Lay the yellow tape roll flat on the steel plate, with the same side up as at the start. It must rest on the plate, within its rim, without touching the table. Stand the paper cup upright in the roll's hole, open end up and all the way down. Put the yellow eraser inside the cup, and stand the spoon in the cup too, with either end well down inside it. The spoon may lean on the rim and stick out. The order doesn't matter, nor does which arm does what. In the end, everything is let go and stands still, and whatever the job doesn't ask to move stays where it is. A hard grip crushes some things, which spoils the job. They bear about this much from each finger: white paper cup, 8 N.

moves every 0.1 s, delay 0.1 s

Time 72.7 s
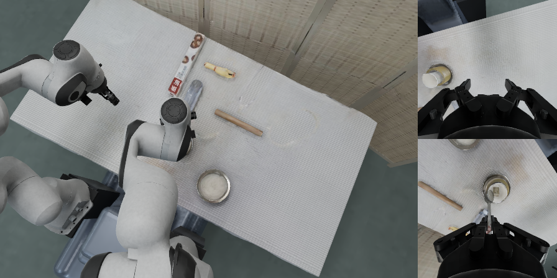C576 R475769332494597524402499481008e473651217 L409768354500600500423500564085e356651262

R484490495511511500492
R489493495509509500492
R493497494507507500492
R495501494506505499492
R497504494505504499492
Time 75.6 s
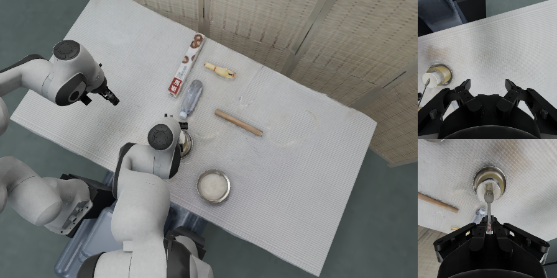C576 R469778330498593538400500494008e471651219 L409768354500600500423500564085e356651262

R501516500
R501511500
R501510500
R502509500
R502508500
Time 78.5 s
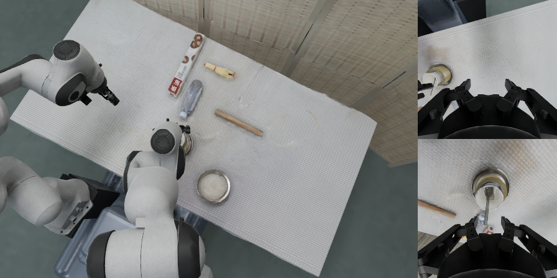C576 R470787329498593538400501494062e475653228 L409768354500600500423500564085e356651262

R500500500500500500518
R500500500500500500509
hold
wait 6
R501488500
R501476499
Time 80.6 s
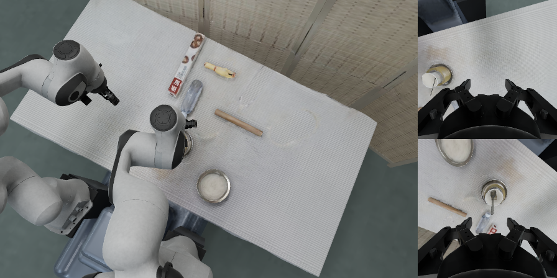C576 R475766325500598522400501497085e469651209 L409768354500600500423500564085e356651262

R499495493497497501500
R499495494497497501500
R499495494497497501500
R499495494497497501500
R499495494498497501500
R499495495498497501500
R499495495498497501500
R499495495498497501500
R499495495498497501500
R499495495498497501500
R498494495498497501500
R498494497
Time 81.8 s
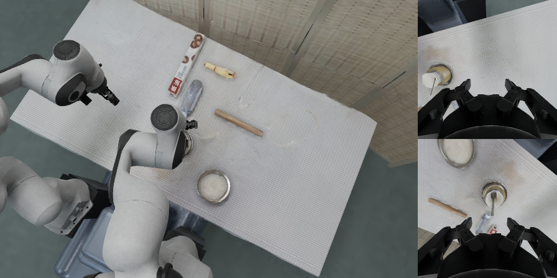C576 R476766324500598520400501495085e469651208 L409768354500600500423500564085e356651262

R496495498
R496496499
R495498499
R495498499
R495498499
R495498499
R495498499
R495498499
R496498499
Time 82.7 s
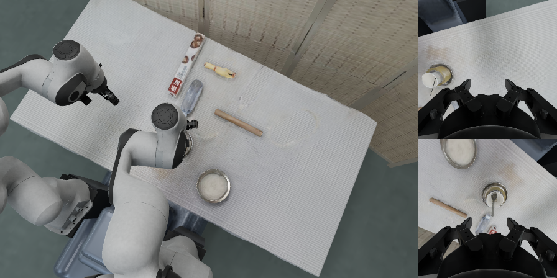C576 R476765324500598519400501494085e468651207 L409768354500600500423500564085e356651262

R496498500
R498499500
hold
hold
hold
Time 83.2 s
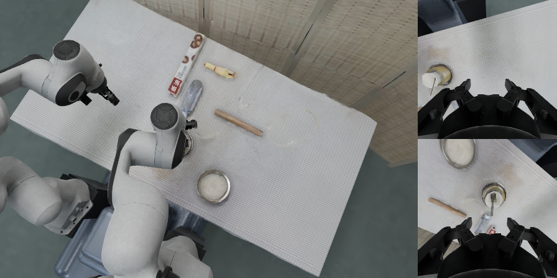C576 R475765323499598519400501493085e468651207 L409768354500600500423500564085e356651262

hold
hold
hold
hold
hold
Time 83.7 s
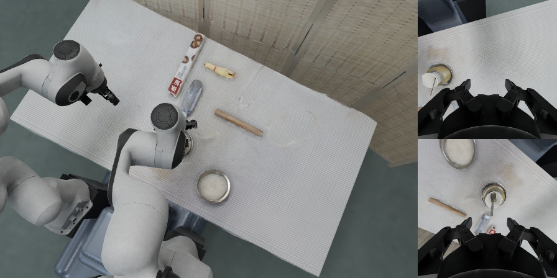C576 R475765323499598519400500493085e468651207 L409768354500600500423500564085e356651262

done
